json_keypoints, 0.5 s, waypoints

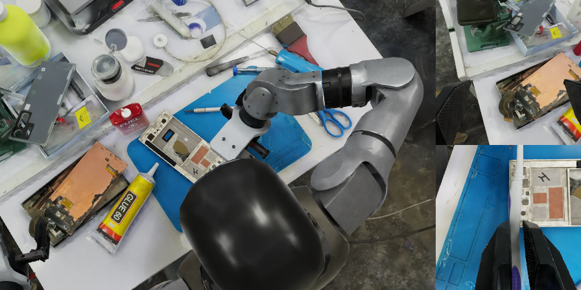R 159 -68 48, -18 53 -83, 95 30 -2, 9. L 233 285 174, 76 -29 -59, -34 -94 2, 82. Camera 36 41 1007, 15 -10 -98, -55 -83 0
{"right": {"points": [181.3, -131.9, 146.8, 145.5, -72.4, 47.9, 173.2, -63.6, 47.4]}, "left": {"points": [141.8, 319.5, 244.2, 215.4, 237.2, 174.8, 249.8, 333.4, 172.3]}}

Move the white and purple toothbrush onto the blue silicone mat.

{"right": {"points": [129.0, -184.9, 131.0, 106.0, -119.1, 32.8, 125.6, -115.5, 32.7]}, "left": {"points": [141.8, 319.5, 244.4, 215.5, 237.3, 174.9, 249.7, 333.6, 172.5]}}
